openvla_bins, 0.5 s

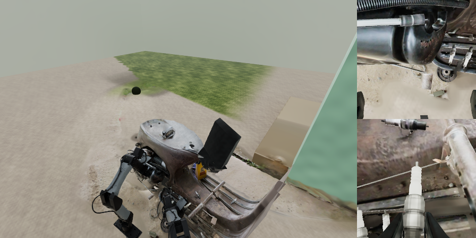R 42 650 1202, 60 22 77, 66 40 -63, 21. L -247 388 1231, 28 55 78, 82 28 -50, 98. Camera 1273, 0 -86 -51

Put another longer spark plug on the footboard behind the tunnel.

220 85 149 120 121 134 18 128 128 128 128 128 128 255
